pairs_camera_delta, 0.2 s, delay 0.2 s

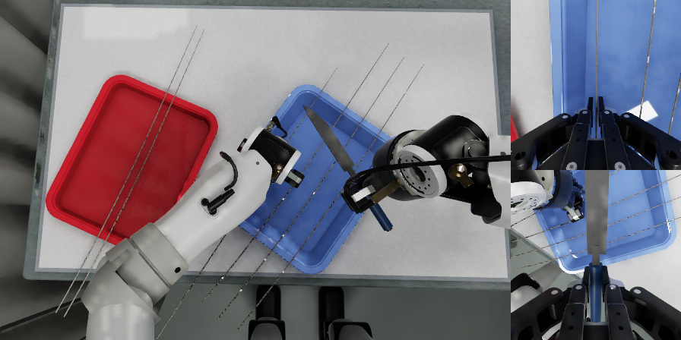R 156 20 601, -16 17 97, 82 -52 23, 16. L 32 -9 807, 6 5 100, 84 54 -8, 9. Camera 837, -1 -15 -99

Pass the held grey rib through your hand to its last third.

R: position x=+0 y=+0 z=+0 rotation rx=-0.1 ry=+0.1 rz=-0.1 grip=-16 | L: position x=-1 y=+1 z=-41 rotation rx=+1.5 ry=+1.9 rz=+3.1 grip=-9
